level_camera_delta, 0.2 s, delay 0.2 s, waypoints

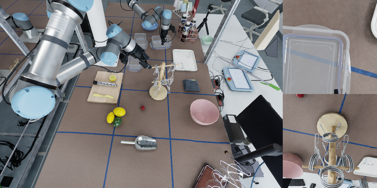R 59 650 695, 64 76 9, -14 0 99, 87. L 232 941 1304, 0 100 0, 21 0 -98, 8. Camera 1002, 1 82 57, 100 -1 0

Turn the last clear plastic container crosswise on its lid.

R500500500500500500499 L517499503500438500501
